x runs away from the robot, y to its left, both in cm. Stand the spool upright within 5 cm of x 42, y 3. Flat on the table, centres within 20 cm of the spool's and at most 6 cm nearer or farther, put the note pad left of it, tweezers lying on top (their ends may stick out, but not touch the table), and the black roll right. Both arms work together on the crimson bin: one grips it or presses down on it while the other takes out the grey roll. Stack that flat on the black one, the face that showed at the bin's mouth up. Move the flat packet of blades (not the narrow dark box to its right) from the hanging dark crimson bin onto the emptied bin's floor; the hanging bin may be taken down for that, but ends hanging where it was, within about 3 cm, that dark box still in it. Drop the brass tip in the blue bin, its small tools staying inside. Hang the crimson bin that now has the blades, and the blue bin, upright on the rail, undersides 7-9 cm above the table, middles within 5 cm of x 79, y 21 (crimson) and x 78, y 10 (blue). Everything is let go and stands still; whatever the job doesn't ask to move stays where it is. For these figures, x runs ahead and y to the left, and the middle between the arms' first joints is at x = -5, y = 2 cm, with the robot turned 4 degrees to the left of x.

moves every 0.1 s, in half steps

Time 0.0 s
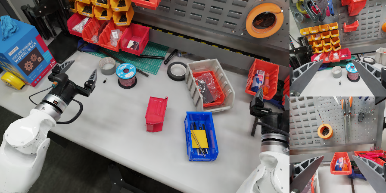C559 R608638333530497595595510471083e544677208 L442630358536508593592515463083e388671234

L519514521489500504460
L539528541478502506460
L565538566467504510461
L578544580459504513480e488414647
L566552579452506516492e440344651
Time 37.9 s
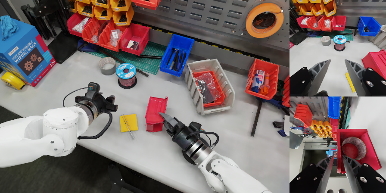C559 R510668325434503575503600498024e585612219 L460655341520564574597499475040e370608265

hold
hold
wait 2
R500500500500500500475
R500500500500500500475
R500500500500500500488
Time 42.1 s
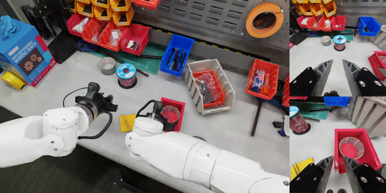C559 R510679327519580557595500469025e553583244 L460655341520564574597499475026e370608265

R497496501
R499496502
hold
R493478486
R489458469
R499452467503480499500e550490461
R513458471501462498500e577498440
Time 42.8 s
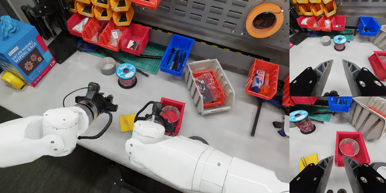C559 R509672322514579559598499479025e559581238 L460655341520564574597499475026e371608266

R532476472499444497500 L523508486503500499500
R540482478502432496500 L546516474504502500500
R553492478498432495500 L577530455507506499500
R550492480496432494500 L589534447508506497500
R548492490494432493500 L599542439507508499500
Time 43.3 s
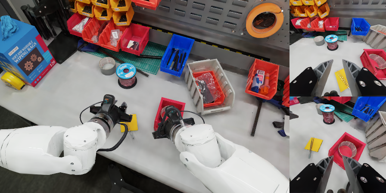C559 R517667317480580556591494541025e578583219 L475659334522558578596499473026e381608275

R545492496491432492500 L598540440507506499500
R541494505485432489500 L596542440507506499500
R540498509482430486500 L593540442507506499500
R538500512481430483500e444470567 L581538450507506499500
R539498515480434480500e432474580 L571532457505504498500
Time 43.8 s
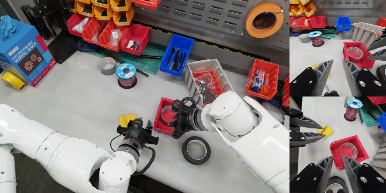C559 R523666318461588529553496585025e574582224 L498668319528553580595498469026e407609289

R535500515484446482500e435488574 L550518476508502501500e608412512
R528502517489460486500 L537510486508502501500e590432500
R518504510492472492500 L518504495
R513502510493480495500 L504500500
R509504504497490497500 Le511476496
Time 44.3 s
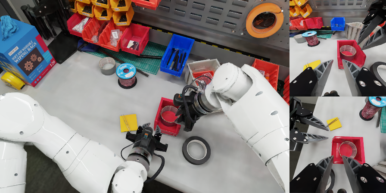C559 R527665320463592510524500597025e563581237 L505670316528550582595500467026e423597290

R505504502 Le511478496
R504504500 L501496503
R503502499
R503502499
hold
hold
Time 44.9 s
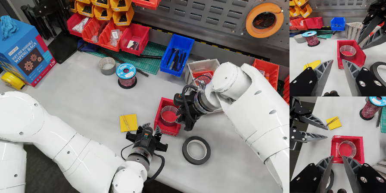C559 R527665320463593510524499597025e562582237 L505670316528550582595500468026e424595289

hold
hold
hold
R494530504500498500500 L508516512500498500495
R485560509500494500500 L516530524500494500495
R481570509497494501500 L514536528500494500500e538498499
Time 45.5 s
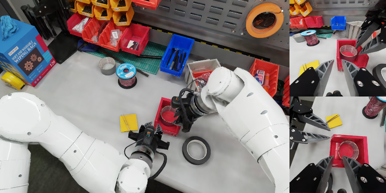C559 R526673321463593508521500598025e562585239 L507674319527550582595499470021e427596290

R482562507 L510532526e535488496
R484550506 L505524528
R483542504 L502522525
R488522501 L501514512e514494497
R494508499 L501506503e515490496
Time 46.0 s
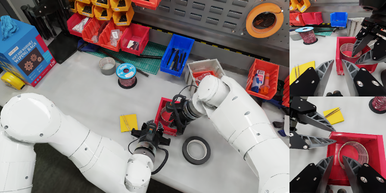C559 R523682322463593508521500598025e560590243 L508679324526550583596499470021e431595289

hold
hold
hold
hold
R499498502500500500475 L500500500500498500480
R499498502500500500475 L500500500500498500480
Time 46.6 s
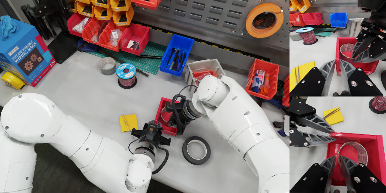C559 R522682322463593508521500598008e560590243 L508679324526550583596500471006e432594289

R499500502500500500487 L500500500500500500491
hold
hold
hold
R500484500
R500468500
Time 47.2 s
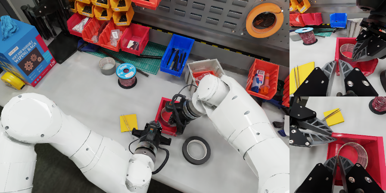C559 R522681322463593507521501598003e560589243 L509678324526550583596499470002e433594289

R499442502 Le515478491
R498430504 Le520472489
R499422506
R500424504
R500438504
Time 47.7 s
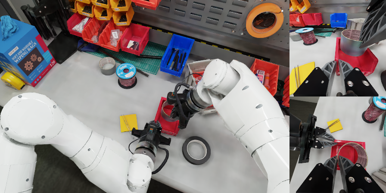C559 R522665322463593507521501598003e559583241 L508678324526550583596500471002e434591288

R498452504 Le517476490
R497474501 Le517476490
R497488503
R497496501
hold
hold
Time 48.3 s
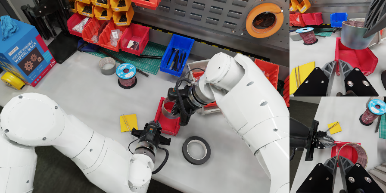C559 R522661322463593508521500598003e558581240 L508679324526550583596500471003e436589287

hold
hold
hold
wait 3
R514500478501508498498 L500500500500500500525
R529500454499518497498 L500500500500500500525
